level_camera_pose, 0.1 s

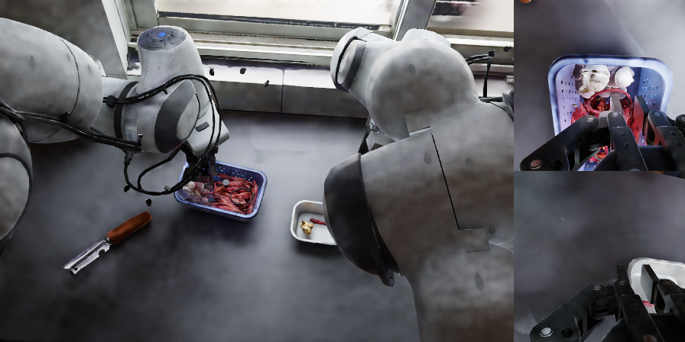R 173 908 401, -31 67 -67, -95 -29 15, 20. L -91 917 500, 12 99 -12, 24 9 97, 18. Camera 966, 0 87 49, 100 0 0
R543727350469567433405471515020 L477729375512599488524509597018

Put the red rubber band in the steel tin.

L477729374511599488524509597018
